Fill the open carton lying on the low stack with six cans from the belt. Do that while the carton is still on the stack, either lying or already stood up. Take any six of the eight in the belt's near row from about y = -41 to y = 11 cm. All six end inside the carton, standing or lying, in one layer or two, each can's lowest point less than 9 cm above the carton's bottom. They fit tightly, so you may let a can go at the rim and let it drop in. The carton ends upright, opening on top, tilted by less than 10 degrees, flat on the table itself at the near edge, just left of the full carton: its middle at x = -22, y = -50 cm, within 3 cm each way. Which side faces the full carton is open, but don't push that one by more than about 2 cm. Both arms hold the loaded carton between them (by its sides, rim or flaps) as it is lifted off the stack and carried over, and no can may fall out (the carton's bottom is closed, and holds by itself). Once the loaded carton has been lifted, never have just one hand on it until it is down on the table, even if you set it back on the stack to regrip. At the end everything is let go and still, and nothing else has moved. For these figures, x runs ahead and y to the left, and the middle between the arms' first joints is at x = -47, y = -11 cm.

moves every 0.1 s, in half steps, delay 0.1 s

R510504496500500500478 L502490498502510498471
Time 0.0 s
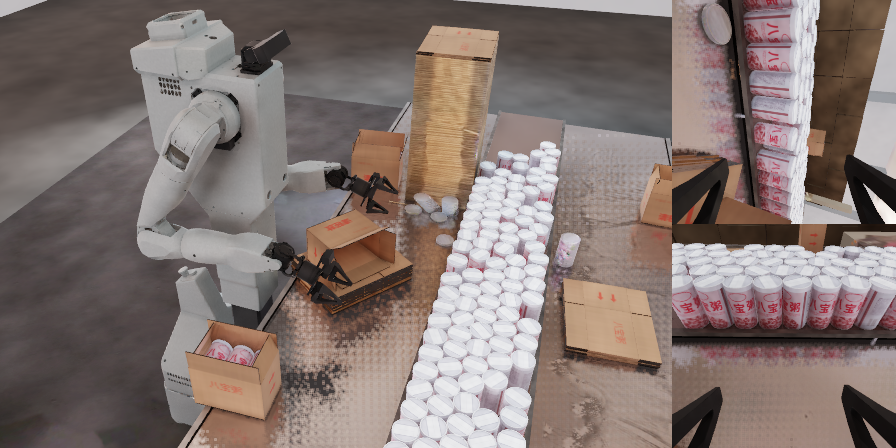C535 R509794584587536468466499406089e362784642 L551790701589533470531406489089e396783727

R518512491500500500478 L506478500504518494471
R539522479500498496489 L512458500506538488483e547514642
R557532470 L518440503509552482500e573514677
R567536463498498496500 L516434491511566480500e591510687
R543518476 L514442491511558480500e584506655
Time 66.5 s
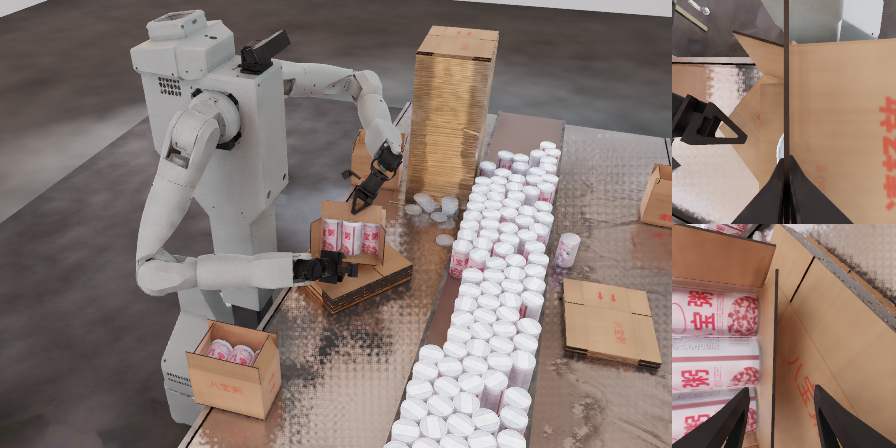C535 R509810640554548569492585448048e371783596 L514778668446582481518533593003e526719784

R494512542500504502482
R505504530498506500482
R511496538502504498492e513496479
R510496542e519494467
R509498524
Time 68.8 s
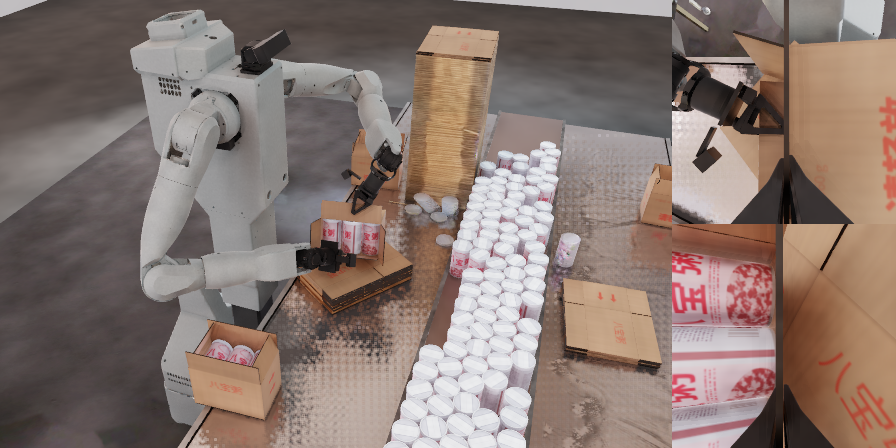C535 R508814657555547569490585449003e375780587 L514778667446582481518533593003e526719784

R502474506494502502498 L505480520510500498497
R502464508490500502498e514498487 L505472528512498498497
R504450512488500502498e519498485 L507462536512498498497
R506442510488500500498 L507458536510498498497
R500432512488498500498 L503448532508498498497
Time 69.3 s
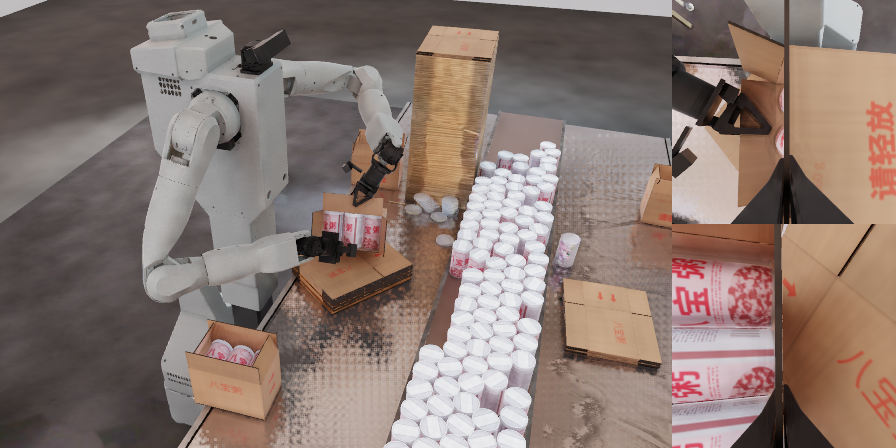C535 R509807659555554563488580442003e377780586 L516773674448584489519524595003e526715786

R497426514488498502498 L499438528508498500497
R492422512486498503498 L495434518
R488422510486498503498e535498479 L490430510500500502497
R484432499486498503498e535488461 L486446505e504460508
R483440487484498503498 L484462501e504464506
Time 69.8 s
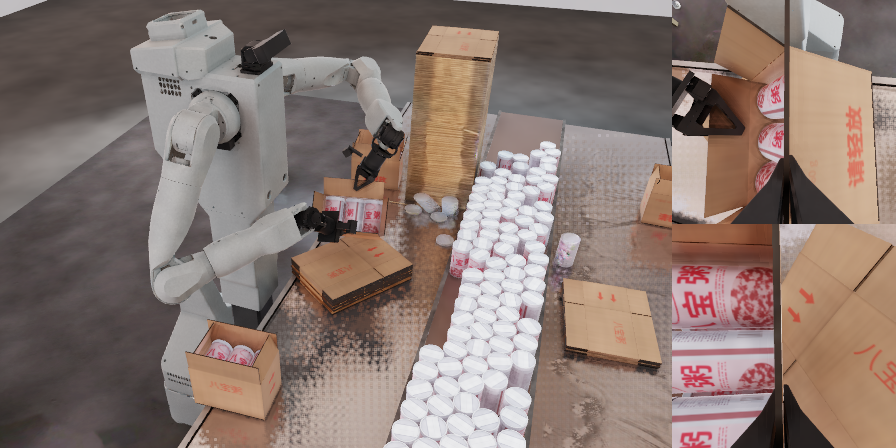C535 R508791659554565553485570430003e383780583 L516761680449586494519518596003e525709789

R473450469482498503498 L479476487498500502497
R467452461482500503498e515456421 L473484477496500502497
R458462452482500503498e523416369 L465492465494500502497
R458462438480500503498e534378335 L462496459494502502497
R468466447484500501498e533384357 L473498471
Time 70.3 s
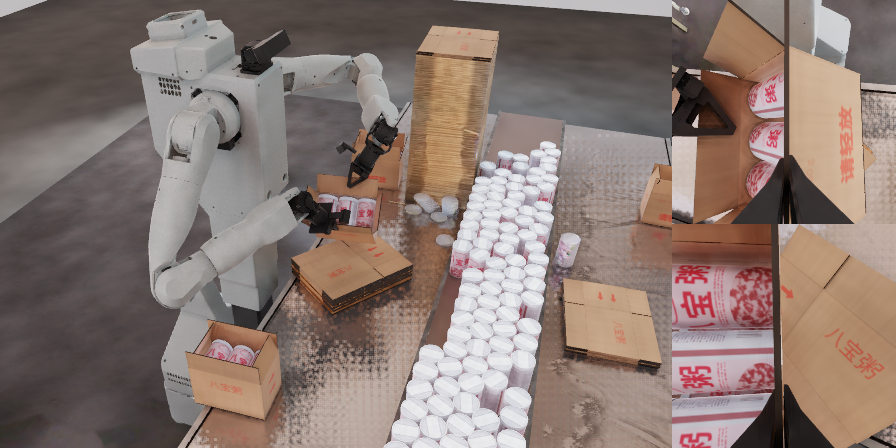C535 R501783651551575542481558420003e387772568 L510758675448585492520521596003e527706788

R464460437484500501498e515382371 L473502467494502502497
R457458428484500501498e496380386 L466506459492502504497
R459462433486500501498e485392409 L469508463494502502497
R455466434488500500498e471388417 L464510459494502502497
R455470434490500500498e461384425 L462512455492502504497
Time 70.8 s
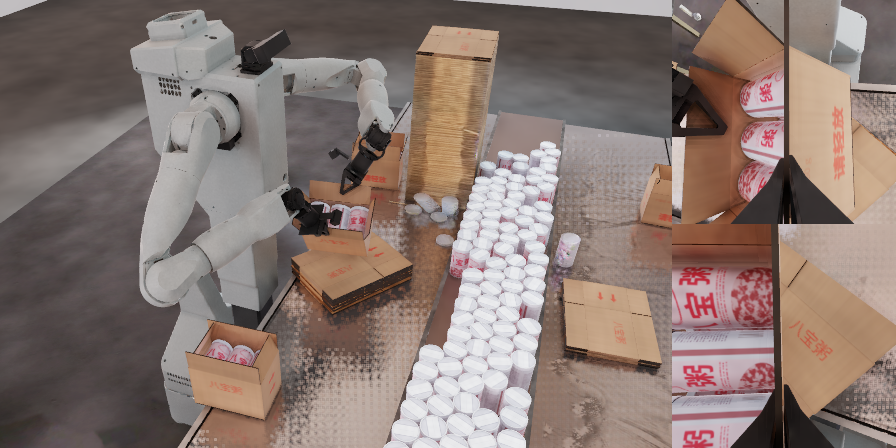C535 R492779637549581532479547414003e387749546 L503759665447584487520528594003e531709780

R458474436492500498498e456386436 L464516457494504502497
R457476434492500498498e452378442 L464518453494504502497
R455476430490500498498e450368446 L464520449492504502497
R453478428490500500498e448358452 L462522445492504502498
R451478426490500500498e450350458 L460524443492504502498
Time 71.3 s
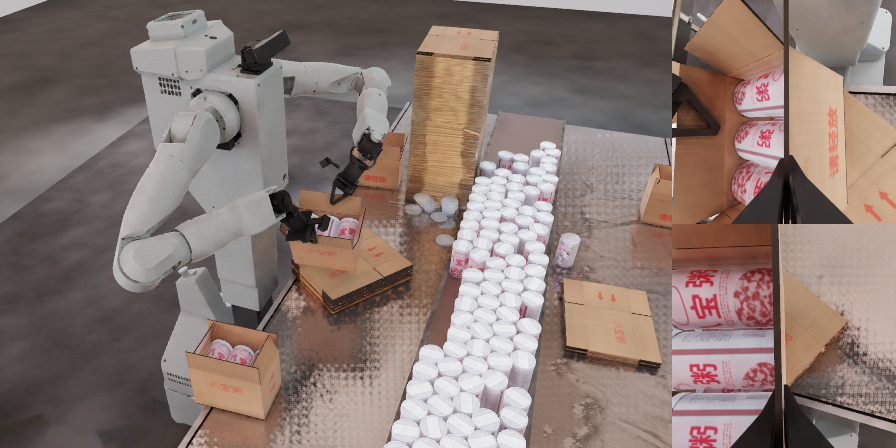C535 R484777623548584526477541412003e380728534 L496761654445582482521535591003e534714772

R451480424488500500498e453340464 L460524441492504502498e506548444
R449480424488500500498e457328472 L458526440492504502498e504550442
R464480447492500500498e471370481 L469520463496504504498
R464478443490500498498e473366487 L469522461494504502498
R468476435486500497498e476362493 L470524451494504502498
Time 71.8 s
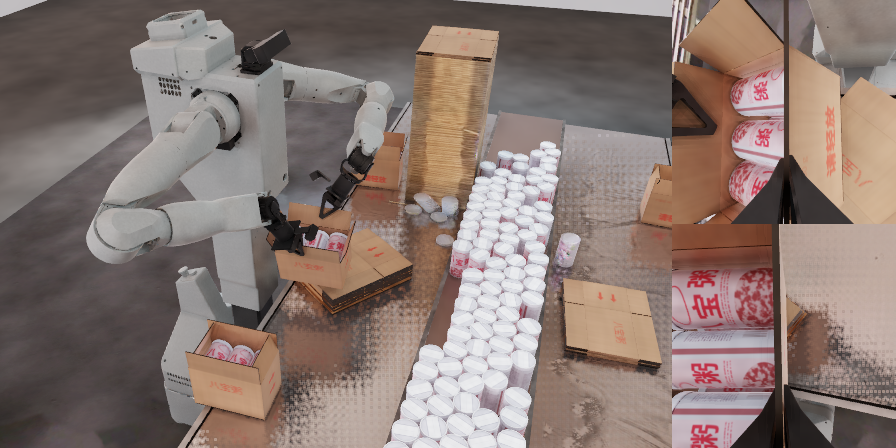C535 R475778610545587519474533410003e372703529 L488765641443579478522541589003e535722760

R467482425482500499498e480358499 L468530439492504500498
R459494423482500501498e484354505 L462534435492504500498
R451498426484498503498e486356511 L456534438494502504498
R451500426484498503498e491364516 L454534438494502504498
R472492449488498498498e495406514 L473526461e490536460
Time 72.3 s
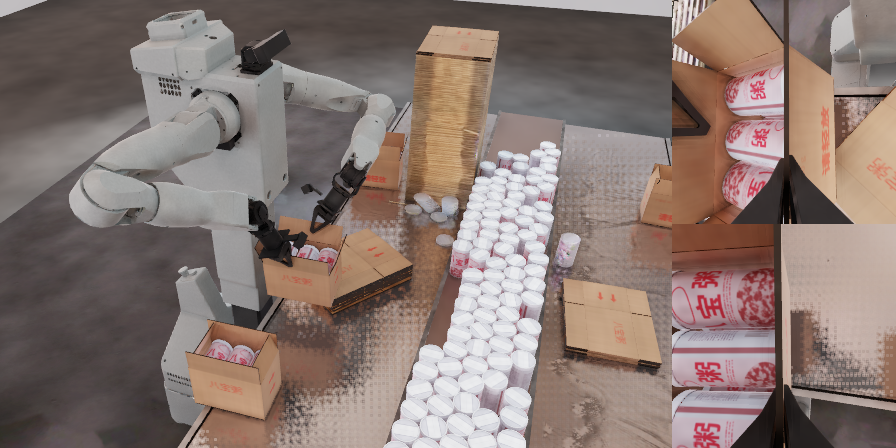C535 R466778594543590509472523407003e369678529 L480770626441576474523547585003e536729747

R478494449490500498498e497418514 L477526461498502498498e488536458
R478498445490500498498 L474530453498504498498
R470504435488500500498 L468536439
R484498455490498500498 L479530461
R484500459494500500498 L481532467502502498498
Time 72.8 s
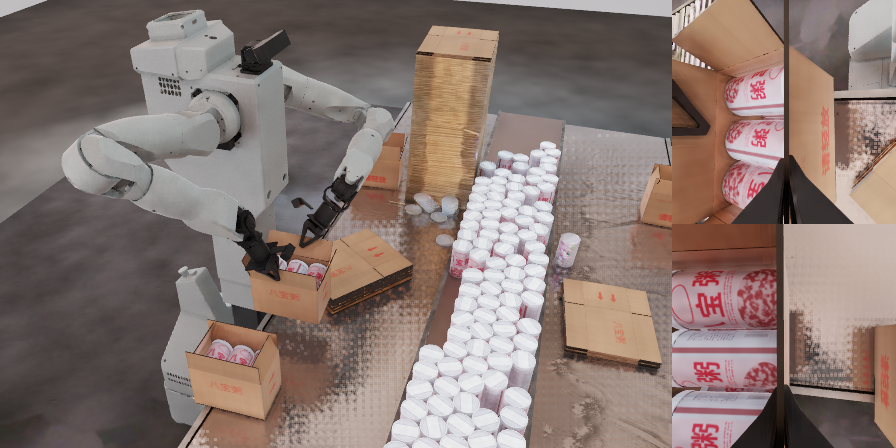C535 R458779579542591501471514405003e368659533 L472774612440574471523551583003e533736733

R480508451496500498498 L476534459
R472512437492500500498 L470542441500502498497
R482502453490498500498 L478534459
R486504458 L483536467
R484512453498500498498 L478538459502504496497
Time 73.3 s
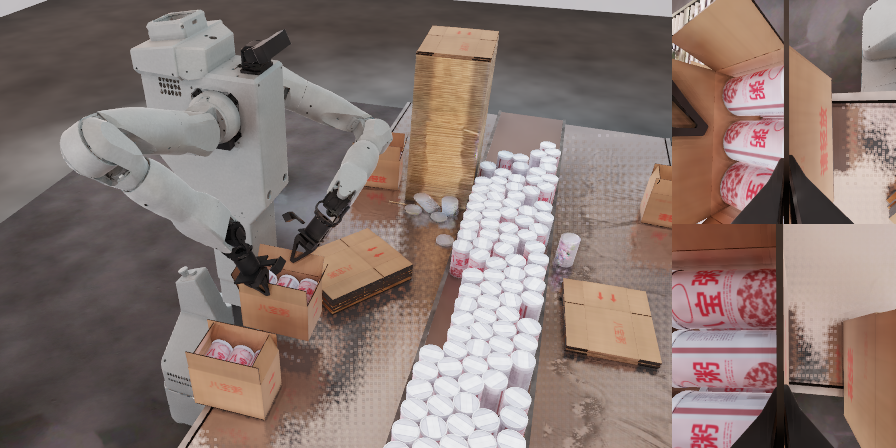C535 R453783570541591499470512405003e367652535 L467778602439573470523552582003e531740721

R476518439494500500498 L474546443e468540439
R474526437492500500498 L470554441500504496497e460546439
R476530445494500500498 L472560451
R487520468 L483546475
R495518482 L489544486
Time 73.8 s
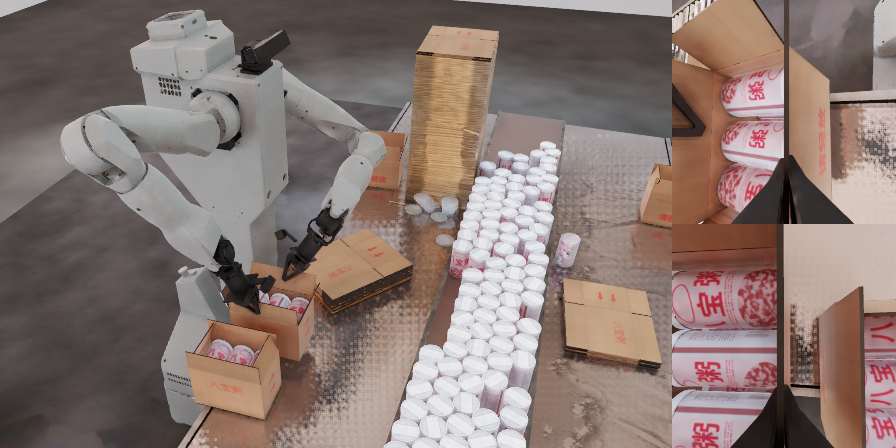C535 R446790557541591496469510405003e367650536 L461786589438573471524553581003e525746710

R499522482496500498498 L496548490502502494497
R502516490 L498542494502502494497
R502516494 L498540498e478528497
R502516492 L498540502e476530501
R504510498 L498536502
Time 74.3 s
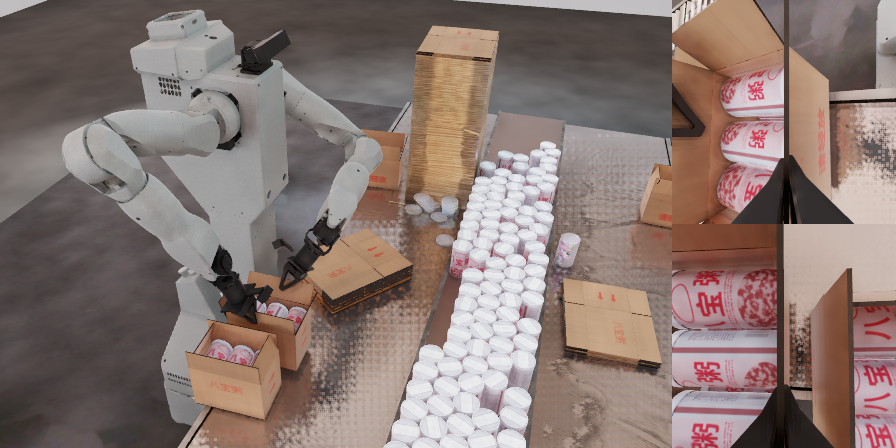C535 R445796554541591495469509405003e368654534 L460792586438573471525553581003e522750707

R506508500 L500536504
R506508500 L502532506
R506504500 L502528506
R508504502 L502530508
R506504500 L502532508e484522507
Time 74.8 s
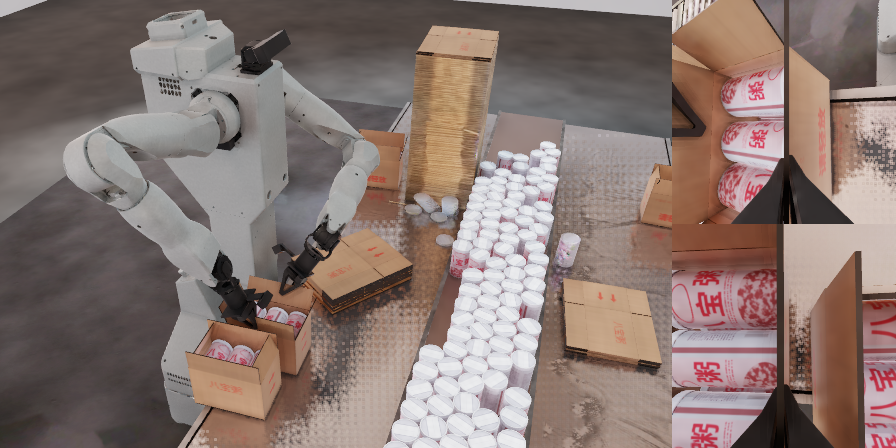C535 R445800554541591495469509405003e368659533 L460796586438573471524553581003e519753707

R508502502 L502532508e482522507
R508500504 L502532510
R506500502 L502528510
R508498500 L504524510
R508494500 L504524510
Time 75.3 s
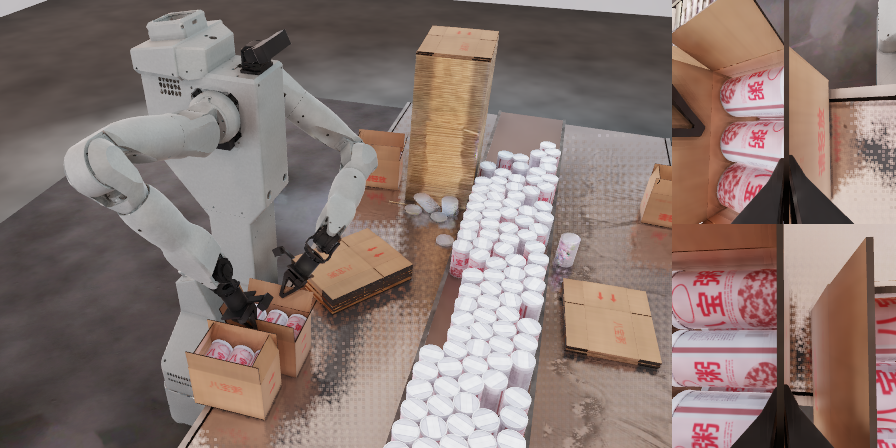C535 R445802554541591495469509405003e368661532 L460798586438573471525553581003e518755708

R508494502 L502522510
R508494502 L502522508
R506494502 L502522508
R506494502 L502520508
R506494500 L502520508
R506494500 L502518508
R506494500 L502516508
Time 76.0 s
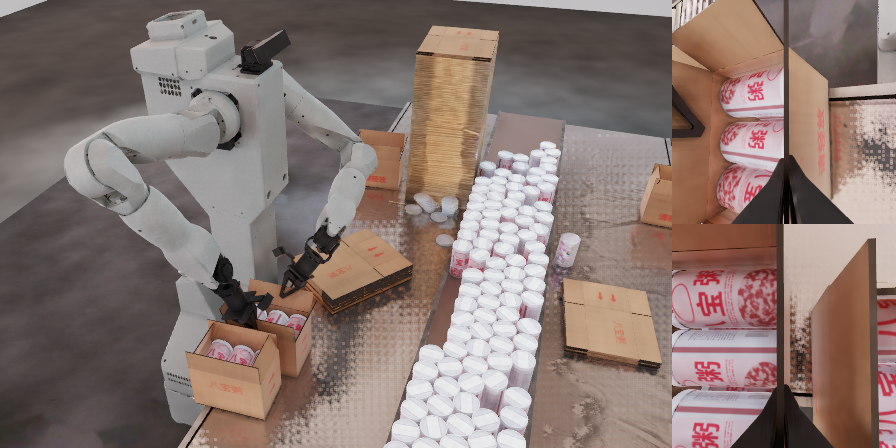C535 R445802554541591495469508405003e368661532 L460798586438573471525554581003e518755708

R506494500 L504514506
R504496500 L502512506
R504496500 L502510506
R504496500 L502510506
R504498500 L502508504
L502506502
L502504502
L502504502
hold
R502498500498500500522 L500502502500500500522
R502498500498500500522 L500502502500500500522
R494504504502500502516 L500502502500500500516
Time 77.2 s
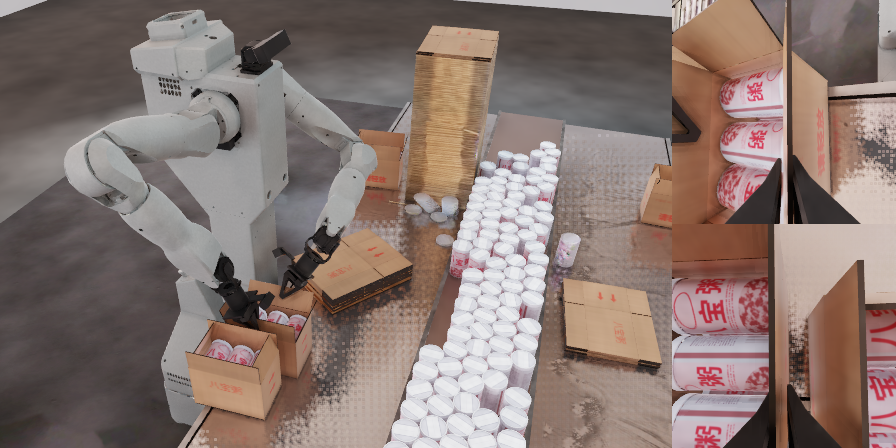C535 R451798553546588492470507405022e368661532 L460799586439573471526553580021e518755708

R470520509504500510500
R470520509502500510500
R488510506
R494506502
R496502500 L500498500
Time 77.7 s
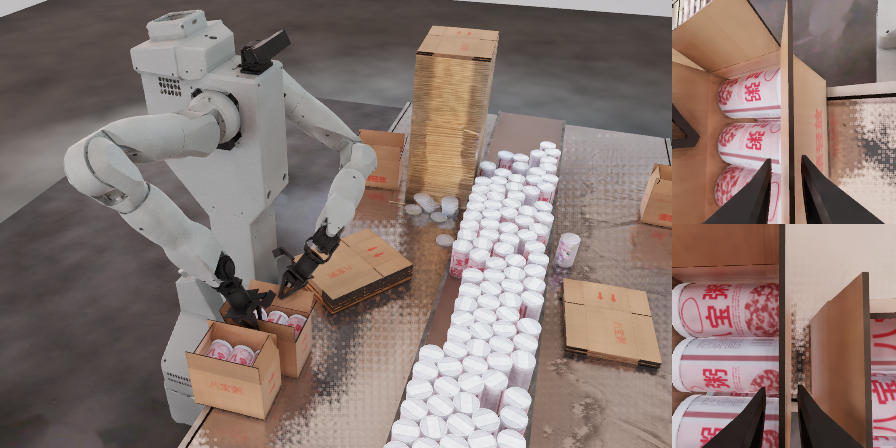C535 R447800554543590494470508405023e368660532 L460799587439573471526553580023e518755708

L500496500
R498486498 L502486506
R498474496 L505476514
R498450494 L509458526
R500432492 L519444531
R502416490 L521432539
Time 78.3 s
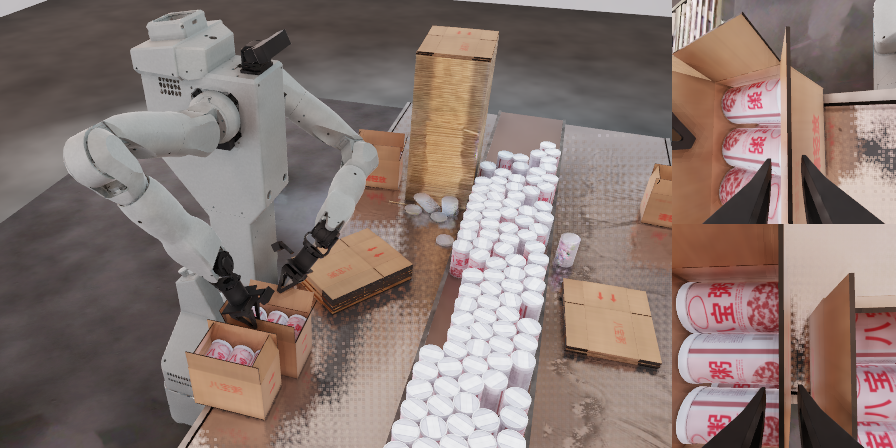C535 R446793554542591494470508405023e368652535 L460792591438573471526554580023e520753712

R501410486 L524430543
R502428488 L517446533
R502448490 L515464521
R502476496 L506484512
R502490500 L502496504
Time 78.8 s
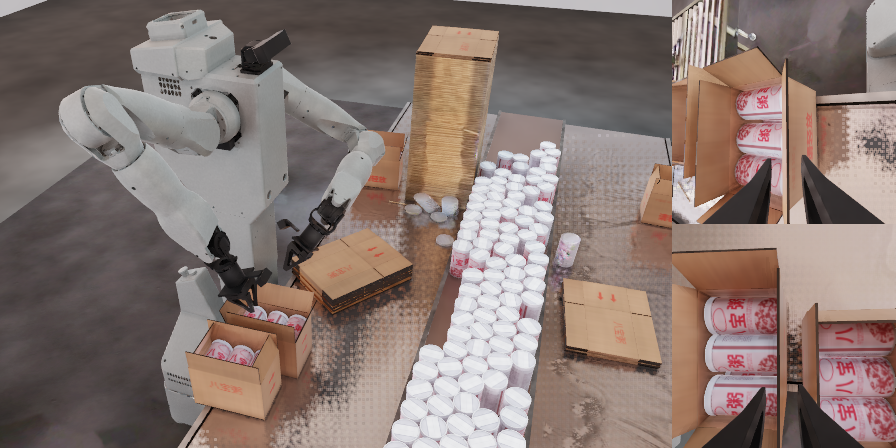C535 R445779552541591493469506405023e367637542 L464781598439573471526554580023e525749718

R502496502
hold
hold
hold
hold
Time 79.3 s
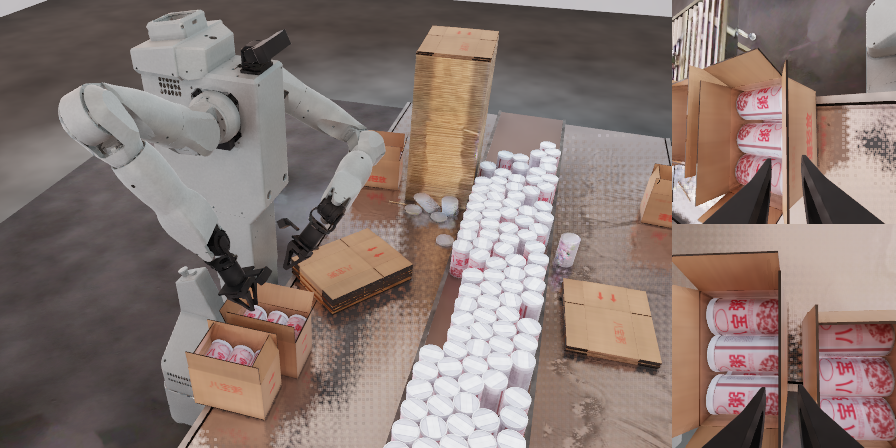C535 R446778552542591493470507405023e367636543 L463781598439573471526554580023e525748718

hold
hold
hold
hold
hold
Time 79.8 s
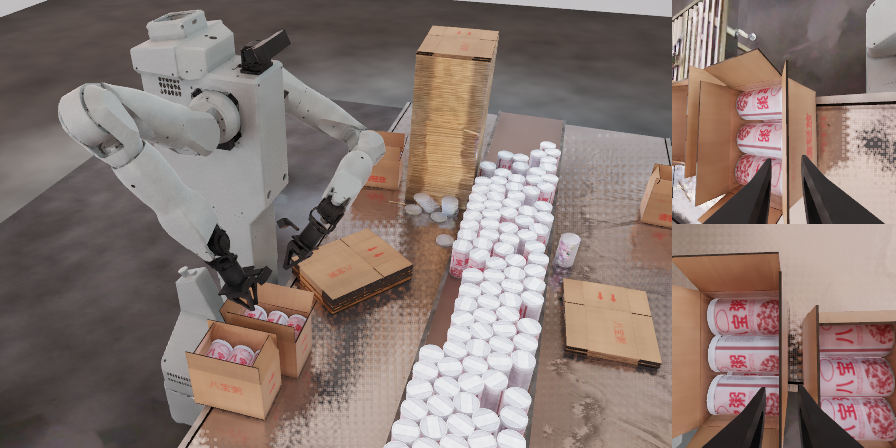C535 R446778552542591493470507405023e367636543 L463781598439573471526554580023e525748718

hold
hold
hold
hold
hold
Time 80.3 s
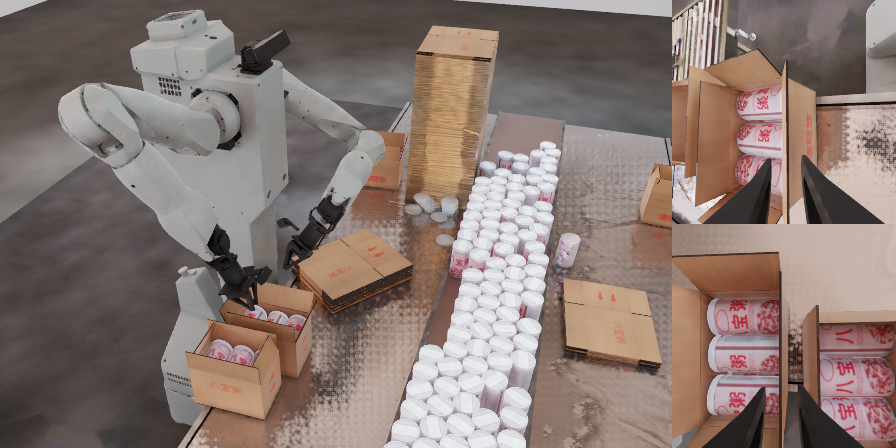C535 R446778552542591493470507405023e367636543 L463781598439573471526554580023e525748718

done
